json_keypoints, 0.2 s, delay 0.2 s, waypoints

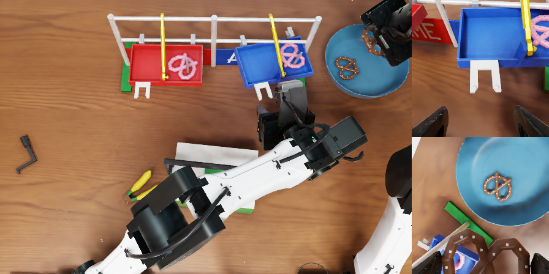R 480 -301 215, 35 2 -94, -78 -55 -30, 66. L 363 -99 137, 81 27 -53, 25 -96 -10, 51. Camera 28 32 901, 33 1 -94, 1 -100 -1
{"right": {"points": [438.1, -304.2, 327.5, 513.6, -277.7, 228.3, 446.8, -325.1, 202.0]}, "left": {"points": [266.7, -131.1, 200.8, 372.3, -133.4, 133.6, 354.4, -64.8, 140.9]}}

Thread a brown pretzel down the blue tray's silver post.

{"right": {"points": [438.2, -304.6, 325.3, 512.0, -277.9, 225.4, 447.5, -323.7, 200.1]}, "left": {"points": [267.1, -135.6, 201.2, 374.7, -136.8, 137.3, 356.1, -68.2, 144.5]}}
